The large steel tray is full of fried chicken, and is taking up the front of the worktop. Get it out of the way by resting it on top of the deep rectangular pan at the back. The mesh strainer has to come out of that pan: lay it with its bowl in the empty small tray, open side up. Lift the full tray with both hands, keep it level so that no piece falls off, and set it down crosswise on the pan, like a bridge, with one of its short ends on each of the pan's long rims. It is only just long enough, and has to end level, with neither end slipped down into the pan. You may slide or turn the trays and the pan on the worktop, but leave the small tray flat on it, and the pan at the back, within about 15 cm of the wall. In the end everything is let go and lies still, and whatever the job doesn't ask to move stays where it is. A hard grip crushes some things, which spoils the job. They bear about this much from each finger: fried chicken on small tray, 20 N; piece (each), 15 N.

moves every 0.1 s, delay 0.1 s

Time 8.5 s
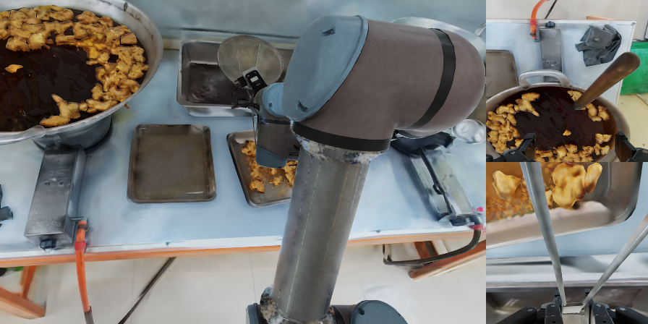C555 R538679432496573568400501493027 L397585335491589546401497486088

R501481501517500501490
R501487500512500501490
R500492500507500500490
R500496500503500500490
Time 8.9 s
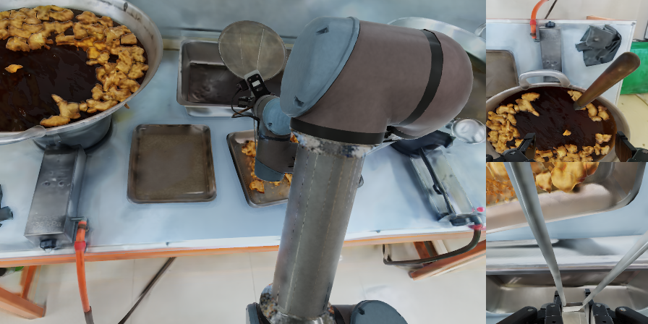C555 R538673432495561579400500493026 L397585335491589546401497486088

R500498500
hold
hold
hold
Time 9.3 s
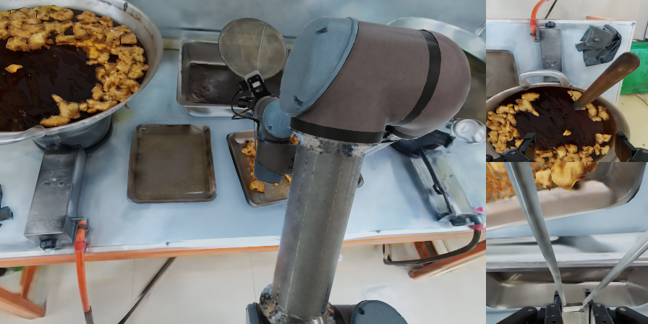C555 R538673432495559581400500493026 L397585335491589546401497486088

R499500498 L505502502500501500460
R497500495 L509505505500502500460
R496500492 L514508507500503500460
R494499490 L517510509501503500490
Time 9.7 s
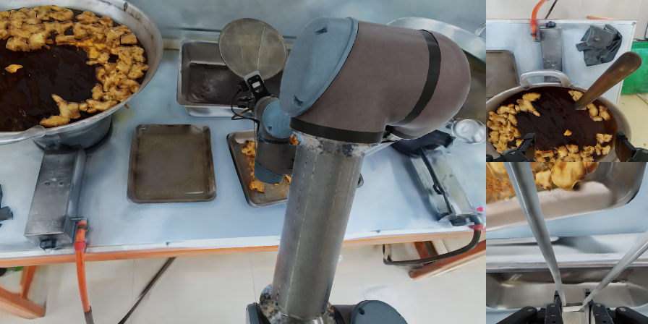C555 R538673432495559581400500493026 L398585336491589546401497486088

R493499489 L519511510501504500463
R493499489 L520511510501504499478
R493499489 L520511510501504499491
R493499489501500501490 L520511510500504499491
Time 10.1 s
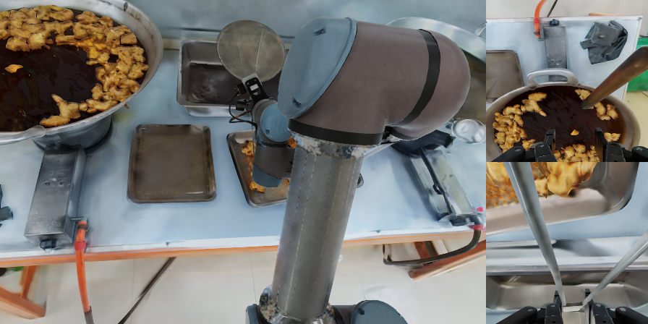C555 R537673429495559581400500493026 L402587338493588547401498490044

R493499489 L520511510500504500500
R493499488 L521512510500504500500
R493499488 L521512510500504500500
R493499488 L520511510501503500500
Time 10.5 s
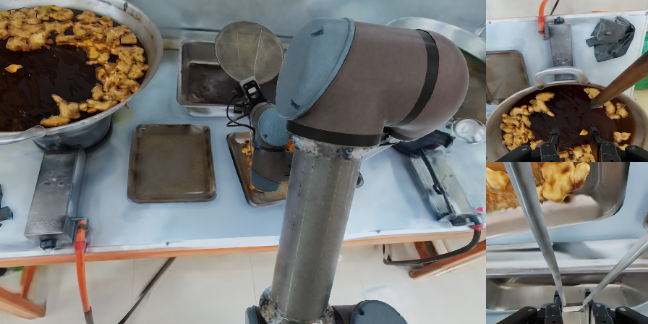C555 R535673426494559581400500493026 L407590341495588547400498493038

R493499489 L520511510501503500500
R493499489 L520511510501503499500
R493499489 L520511510500504499500
R493499488 L520512510500504499500
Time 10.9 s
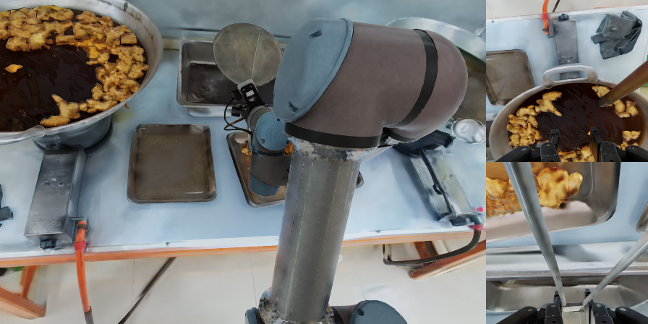C555 R534673423494558581400500493026 L411592343496588548400498495038

R493499489 L520512510500504500500
R493499488 L520512510500504500500
R493499489 L521512510501504500500
R493499488 L521511510501504500500
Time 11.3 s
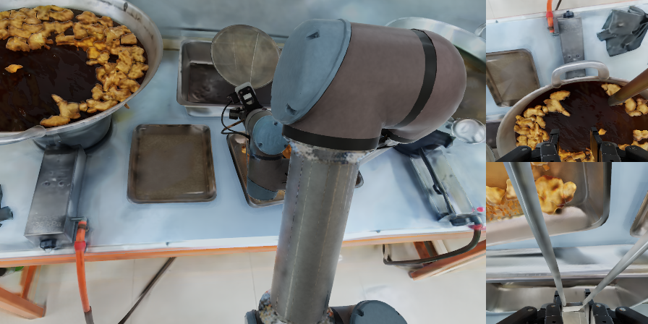C555 R532673421494558581400500493026 L416594345498588548400499499038

R493499488 L521511510501504500500
R493499489 L520511510500504499500
R493499489501499501490 L520511510500504499500
R493499489 L520511510500504499500
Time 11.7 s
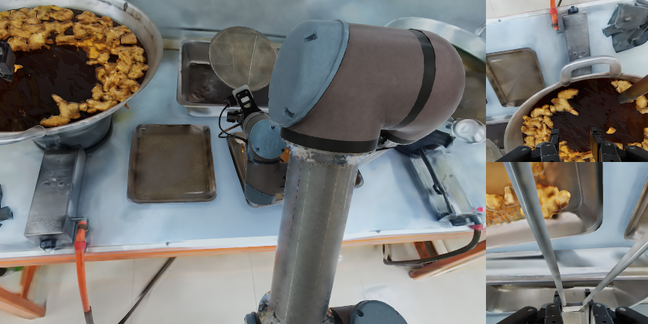C555 R531673417494558581400500493026 L421597348500587549400499502038

R493499488 L521512510500504499500
R492499488 L521512510500504500500
R493499488 L520512509501504500500
R493499488 L520512509501504500500
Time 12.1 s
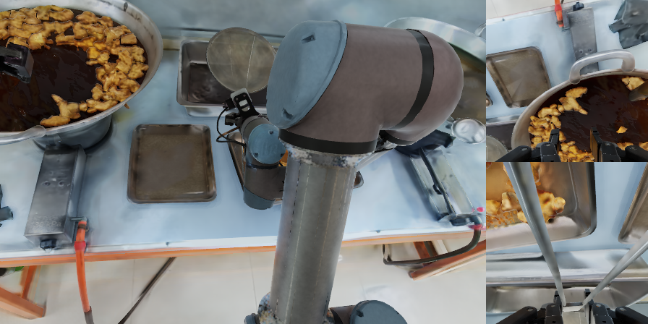C555 R529674415493558581400499492026 L426600350503587549400500506038

R493499489 L520511510501504500500
R493499489 L520511510500504500500
R493499489 L521511510500504499500
R493499489 L520511510500504499500
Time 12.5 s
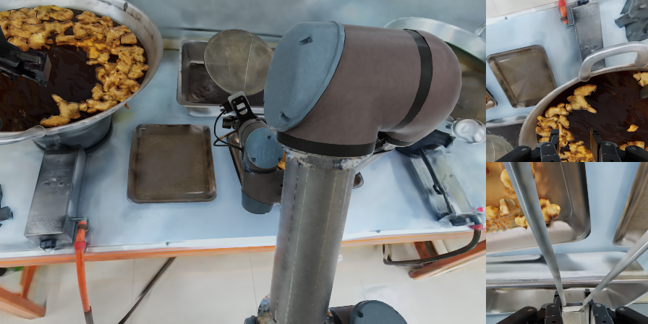C555 R528674412493558581400499492026 L430602353504587549400500509038

R493499488 L520512510500504499500
R493499488 L520512510500504499500
R493499488 L521512510501504500500
R493499488 L521512510501504500500
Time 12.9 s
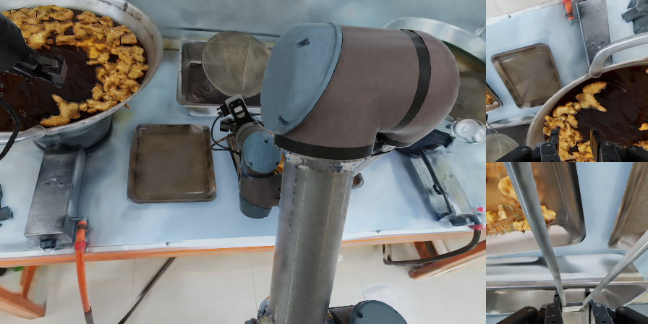C555 R526674409493558581400499492026 L435605355507587549401501512038

R493499489 L521511509501504500500
R493499489 L520511509501504500500
R493499489 L520511509500504500500
R493499488 L520512510500504499500
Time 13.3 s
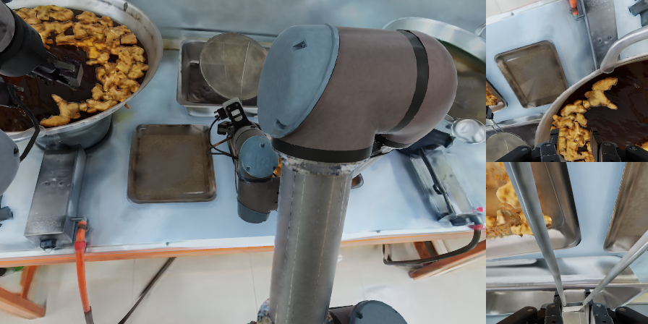C555 R525674406493558581400499492026 L440607358508586550401501515038

R493499488 L521512510500504499500
R493499488 L520512510500504499500
R493499489500500501490 L520511509500504499500
R493499489 L520511509500504500500
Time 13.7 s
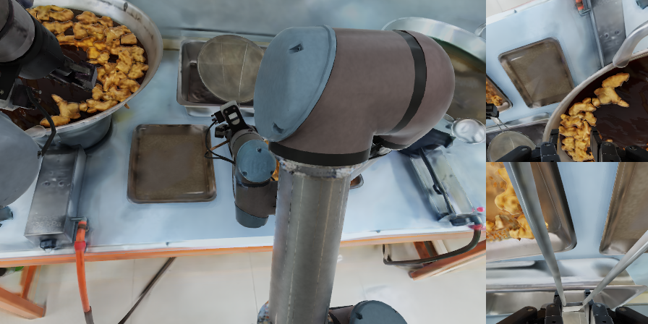C555 R523674403493558581400499492026 L444610360510586550402501518038

R493499489 L521511509500504500500
R493499488 L521512510500504500500
R493499489 L521512510501504500500
R493499488 L520512510501504499500
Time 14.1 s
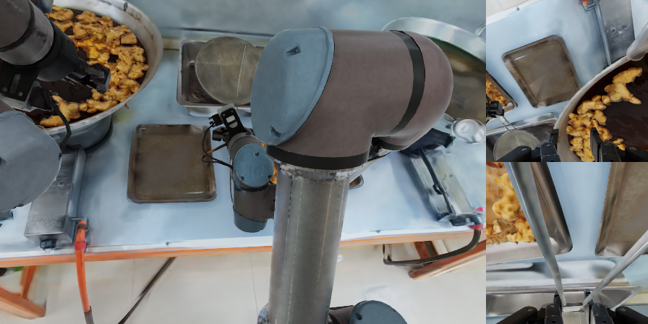C555 R522674401493558581400498492026 L448612362512586550402502521038

R493499488 L520512509501504499500
R493499488 L521512509500504499500
R493499488 L521512509500504499500
R493499489 L521511509500504500500
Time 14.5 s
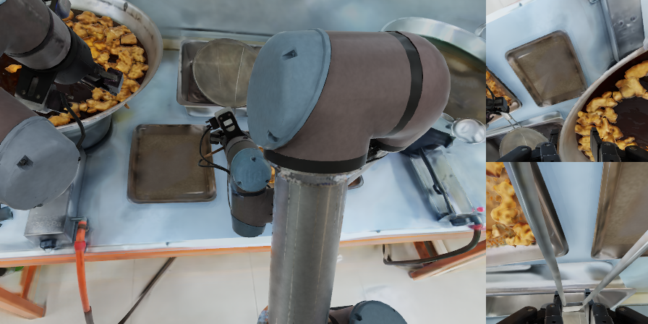C555 R520674398493558581400498492026 L453615365514586550403502524038

R493499489501500501490 L520511510500504500500
R493499489 L521511510500504500500
R493499489 L521510510501504499500
R493500488 L521510510501504499500
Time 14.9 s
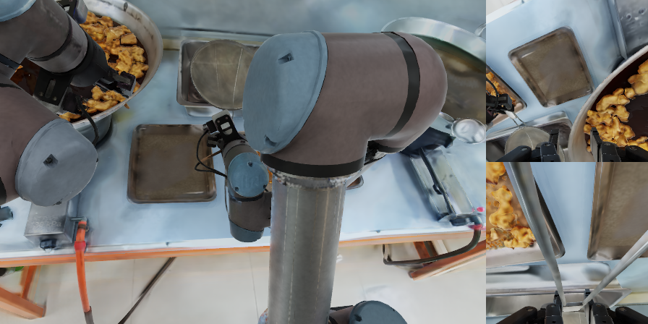C555 R519674395492557581400498492026 L458618367516586549404502527038

R493501488 L521510510501504499500
R493501488 L521511510500504499500
R493501488 L521511510500504499500
R493501488 L521511510500504499500
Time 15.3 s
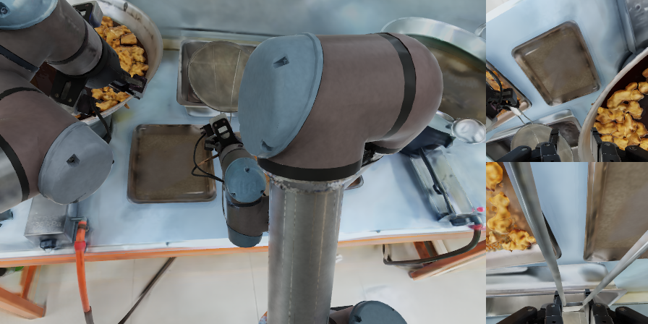C555 R517673392492557582400497492026 L463620370518585549405503531038

R493501488 L521511510500504499500
R493501488 L520510509500504500500
R493501488 L520510509501504500500
R493501488 L521510510501504500500
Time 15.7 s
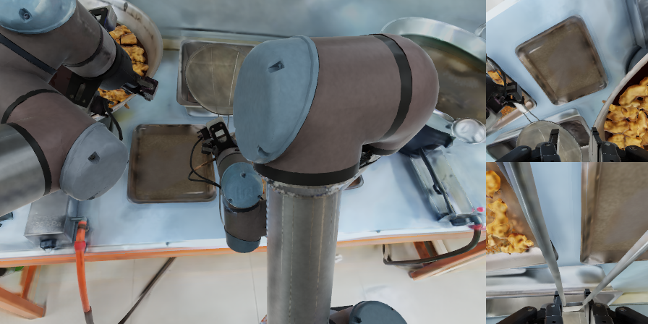C555 R515674389492557582400497492026 L468623372520585549406503534038

R493501488 L521510510501504499500
R493501488500499501490 L521511510500504499500
R494501489 L521510510500504499500
R494501489 L521511510500504499500
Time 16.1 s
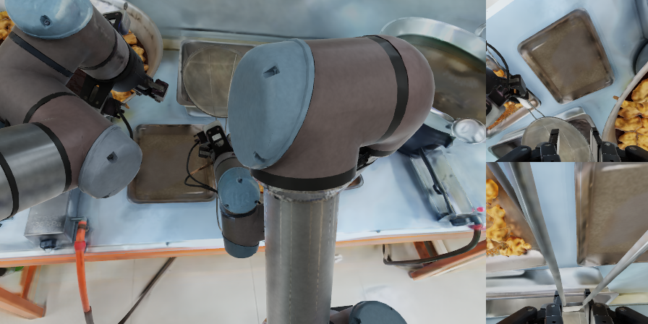C555 R514674386492557582400497492026 L473625375522585548407503537038

R493501488 L521511510500504499500
R493502488 L521511510501504499500
R493502488 L521511510501504499500
R493502488 L521510510501504499500
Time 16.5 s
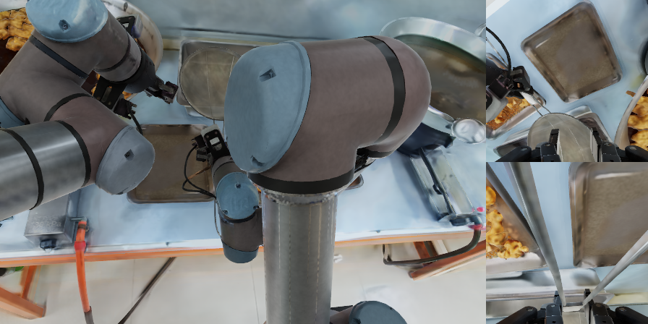C555 R512674383491557582400496492026 L477628377524584548408504540038

R493502488 L521510510500504500500
R493502488 L521510510500504500500
R493502488 L521511510500504500500
R493502488 L521511510500504499500
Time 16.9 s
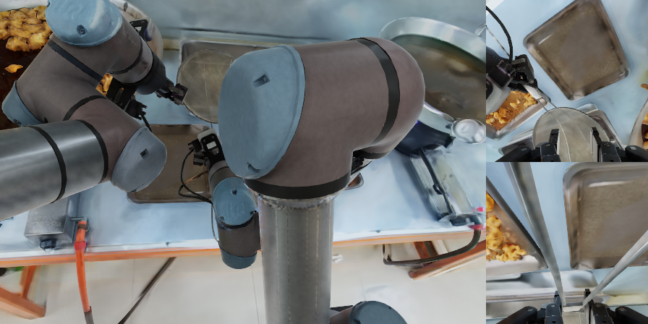C555 R511674380491557582400496491026 L482630380526584547410504543038

R493502489 L521511509500504499500
R493503489 L521511509500504499500
R493503489 L521510509500504499500
R493503488 L521511510501504499500
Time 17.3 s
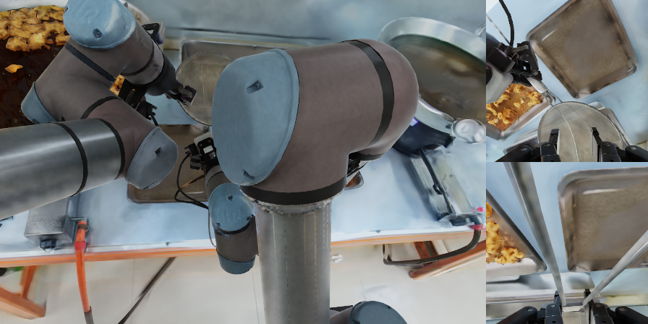C555 R509675378491557582400496491026 L487633382528584546411505545038

R494503488 L521511510501504499500
R494503488 L521511510501504499500
R494503488 L521511510500504499500
R493504488 L521510510500504499500
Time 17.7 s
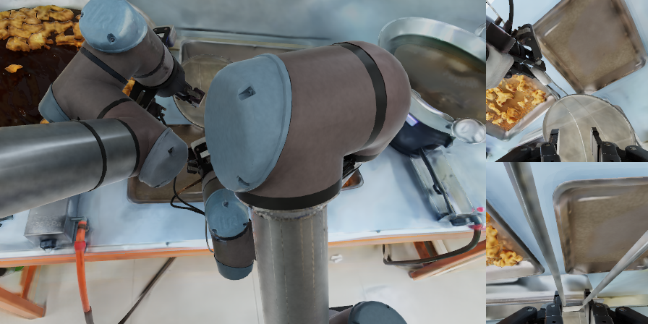C555 R508675375491557582400496491026 L491635385530583546413505548038

R493504488 L521510510500504499500
R493504488501500501490 L521511510500504500500
R493504489 L521511509500504500500
R494504489 L521511509500504500500
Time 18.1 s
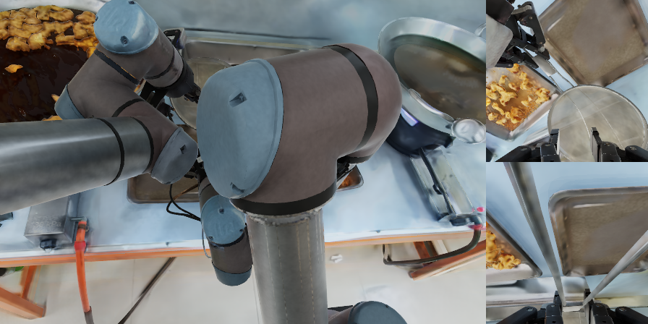C555 R506676372491557582400496491026 L496638387532583545414506551038

R494504489 L521511509500504499500
R494504489 L521511510500504499500
R493504489 L521511510501504499500
R493504489 L520511510501504499500
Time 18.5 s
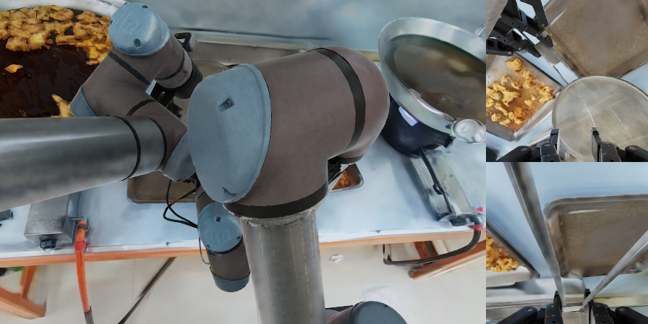C555 R505677369490556582400496491026 L501640389534583544416506554038

R493505489 L520511510501504499500
R494505489 L520511510500504499500
R494505488 L521512510500504499500
R494505488 L521512510500504499500
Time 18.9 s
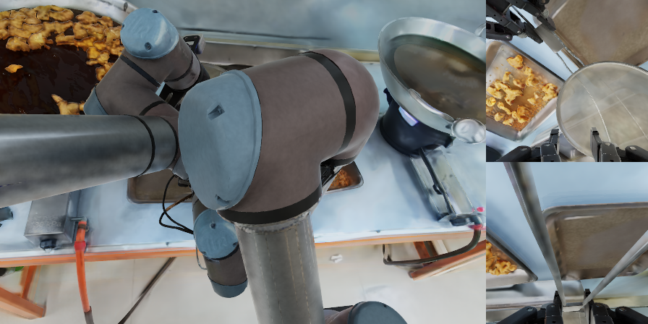C555 R503678367490556582400495491026 L505643392536583544418506556038

R494505489 L521512509500504499500
R494505489 L520512509500504499500
R494506489 L520512509500504499500
R494506489 L520512510500505499500
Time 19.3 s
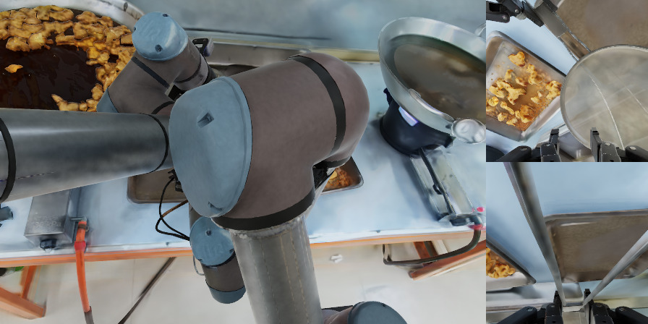C555 R502679364490556582400495491026 L509645394538582542419507559038

R494506489 L521512510500505500500
R494506489 L520511510500505500500
R494506489 L520512510500504500500
R494506489 L520512510500504499500
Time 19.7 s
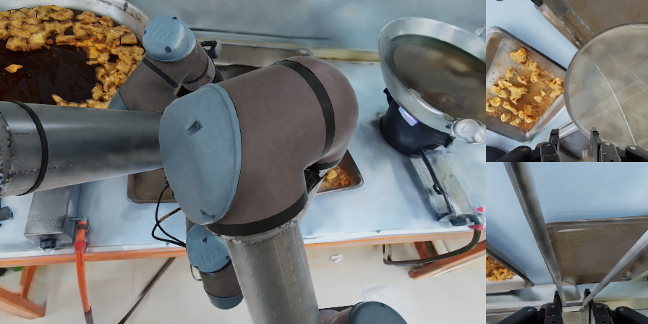C555 R501680361490556582400495491026 L515648397540582541422507562038

R494506489500499501490 L520512510500504499500
R493506489 L521513510500505499500
R494506489 L520512510500505499500
R495505492 L515509507500504499500
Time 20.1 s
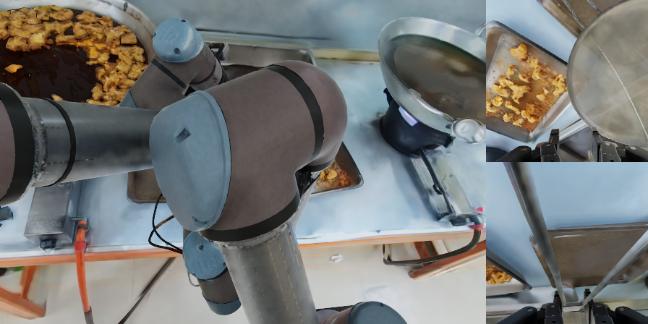C555 R499682359490556582401495491026 L519651399542582539424508565038

R497503494 L511507505
R498502497 L506504503
R499501498 L503503502
L502501501
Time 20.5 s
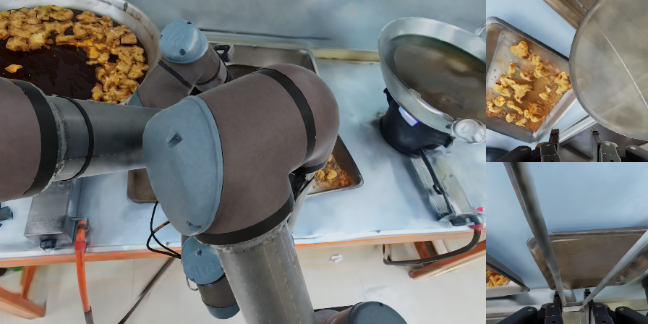C555 R498682357489556582401495491026 L522653401543582538426508567038

hold
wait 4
R498502498 L499498504499506500500
R497503495 L499495508497513499500
R494506491 L499493512496519499500
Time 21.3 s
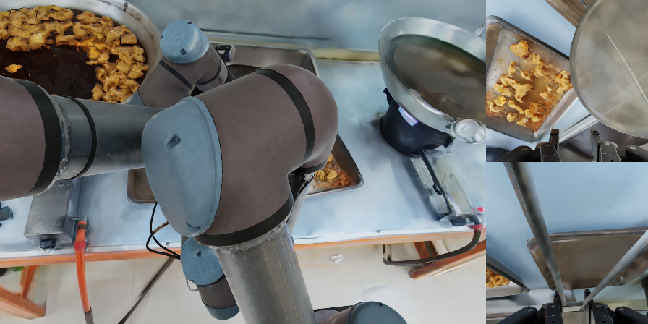C555 R498683357489556582401495491026 L523653401544581538427508568038

R491507488 L499491515494524498500
R489508485500501500490 L499491514494523498500
R488509484 L499491513495521499500
R487510483 L498492512495519499500
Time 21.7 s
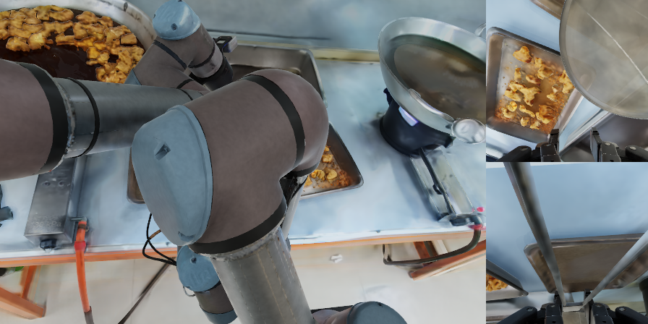C555 R497684354489556582401495491026 L522651404551582526440512579038

R489509484 L498494510496515499500
R488509484500501500490 L498494509496515499500
R488509484 L499494509496514499500
R488510483501501501490 L499494509496515500500
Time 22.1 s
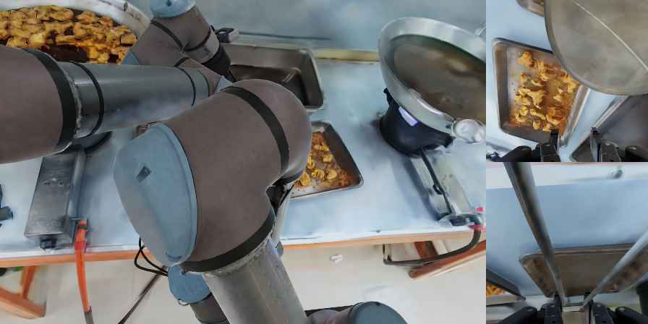C555 R494687350490556582400495492026 L522649407555582515452516586038

R489509485 L499495508496513500500
R489510485 L499496506497510500500
R489510485 L499498503498506500500
R488510484500501501490 L499499502499503500500
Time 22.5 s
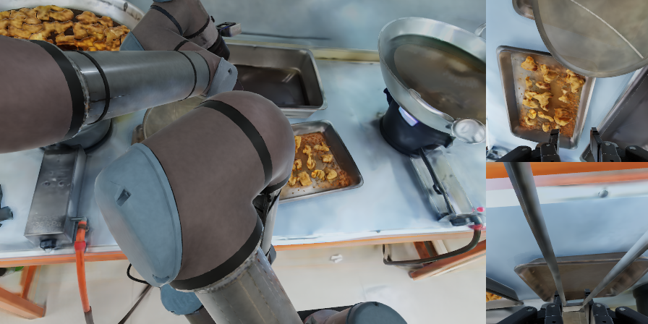C555 R491689346490556582400494492026 L522648409556583507462518591038

R489509486
R489511485
R489511485
R489512485500501500490
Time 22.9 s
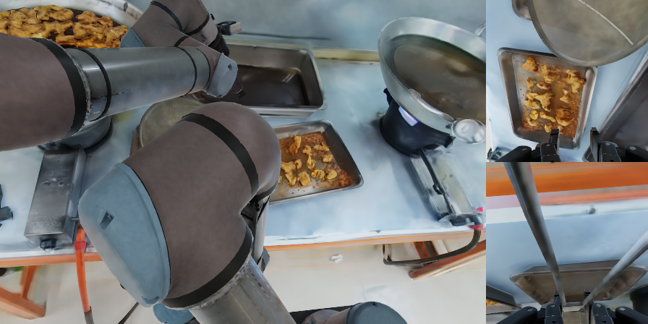C555 R489691342491556582400494493026 L522648409556583505464519591038

R490512486
R490512487
R491512488
R491511489
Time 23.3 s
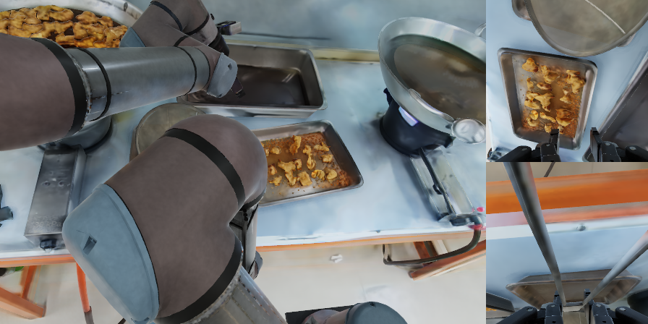C555 R487694338491556583400494493026 L522648410556583505464519591038

R492511490501501500490
R493510491
R494508492
R495508494
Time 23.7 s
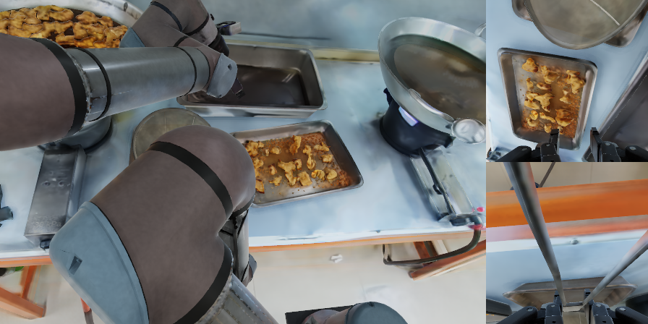C555 R485697336492556583400494494026 L522648410556583505463519591038

R496508495
R496508496
R497508497
R497508497
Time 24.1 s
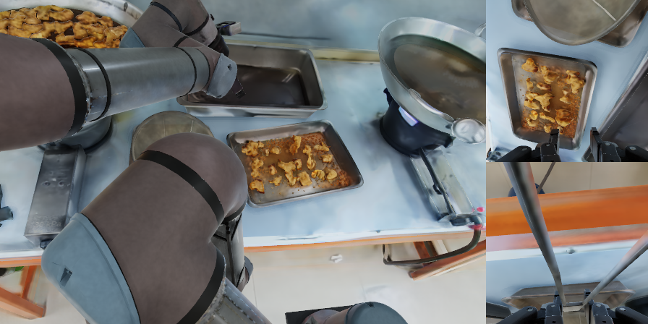C555 R484699334492555583400494494026 L522648410556583505463519591038

R498506498
R498505498
R498505499
R498505499
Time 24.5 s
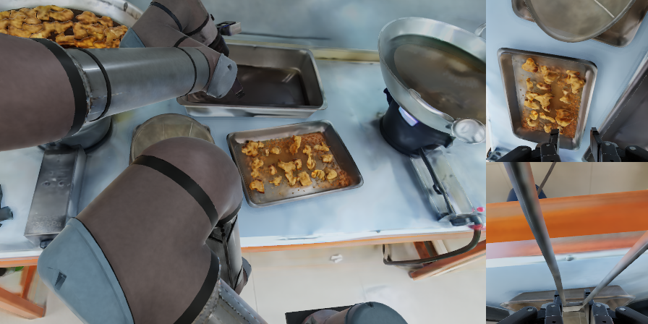C555 R484701334492555583400494494026 L522648409556583505463519591038

R499505500
R499504500
R499504500
R499504500
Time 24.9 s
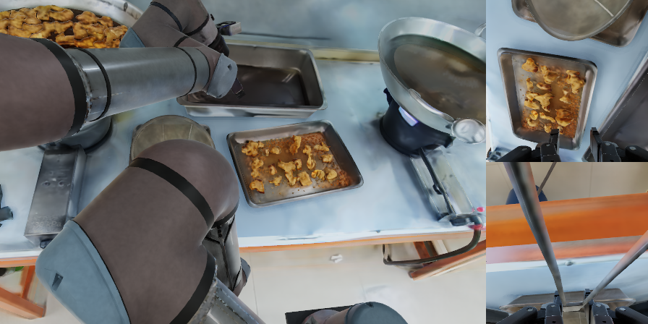C555 R484702333492555583400494494026 L522648409556583505463519591038

R499503500
R499503500
R499503501
R499503501
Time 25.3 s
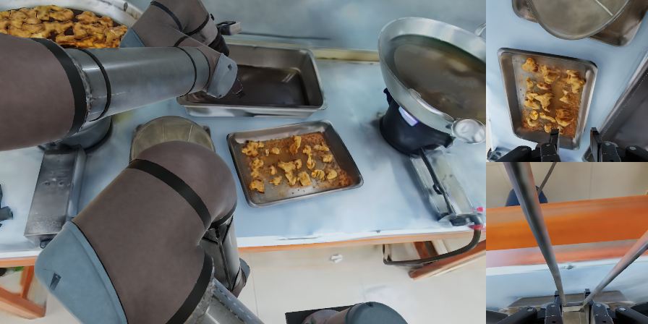C555 R484703333492555583400494494026 L522648409556583505463519591038

R499503501
R499504501
R499504501
R500504501
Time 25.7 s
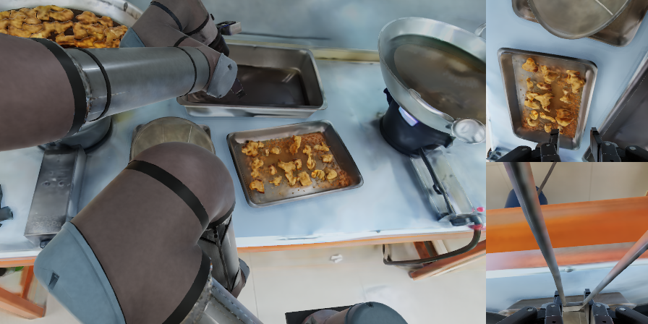C555 R483704333492555583400494494026 L522648409556583505463519591038

R500503501
R500502500
hold
hold
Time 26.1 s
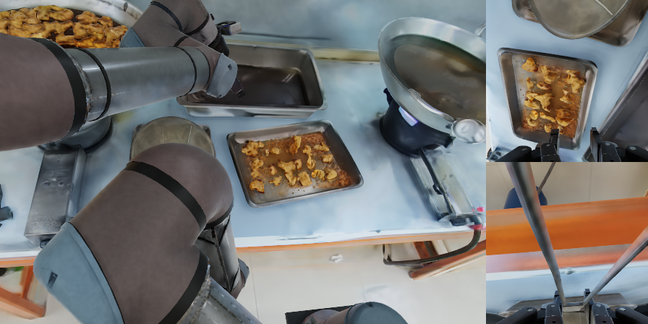C555 R483704333492555583400494494026 L522648409556583505463519591038

hold
hold
R499500500500500500514
R499500500500500500512
R499500500500500500512
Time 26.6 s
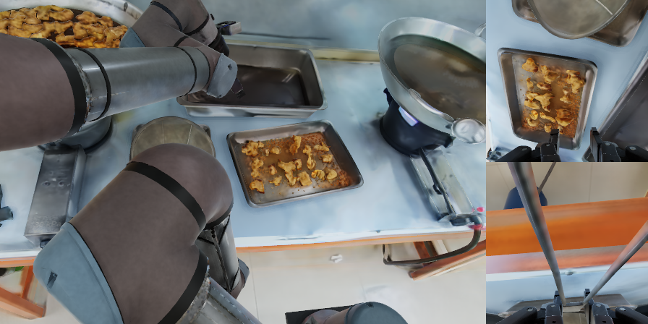C555 R483704333492555583400494494026 L522648409556583505463519591038

R500500500500500500512
R500500500500500500512
hold
hold
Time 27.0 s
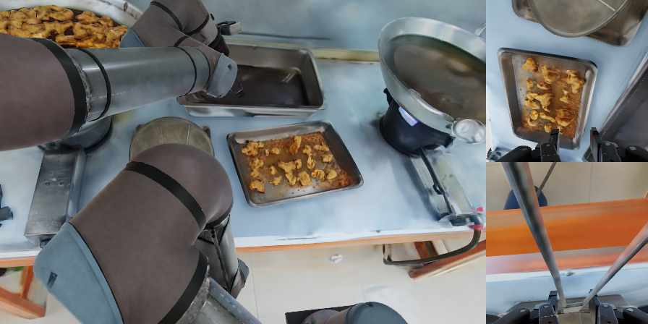C555 R483705333492555583400494494038 L522648409556583505463519591038

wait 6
R500494500496500500500
R500489500492500500500
R500483499489500500500
R500481500487500500500
R501479499486499500500
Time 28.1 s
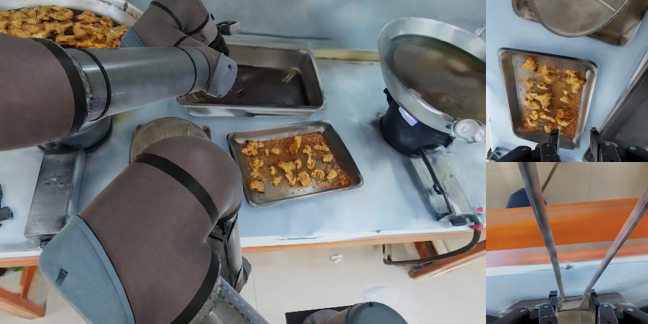C555 R483702333492559580400494494038 L522648409556583505463519591038

R501478499485499500500
R501477499485499500500
R501478499485499500500
R501483499489500500500
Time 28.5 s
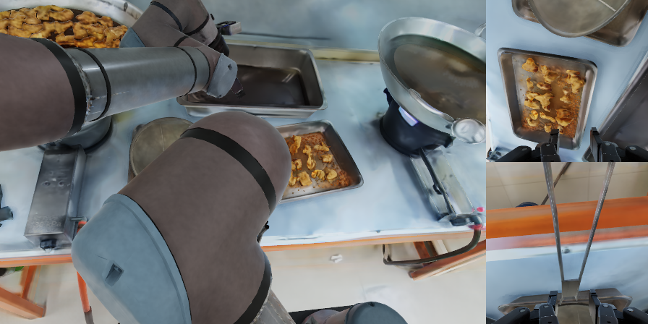C555 R483697333492568573400494494038 L522648409556583505463519591038

R501489499493500500500
R501494499496500500500
R501497499
hold
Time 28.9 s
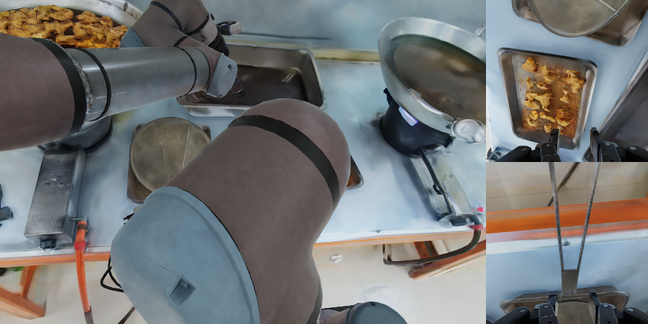C555 R483694333492573568400494495038 L522648409556583505463519591038

hold
hold
hold
hold
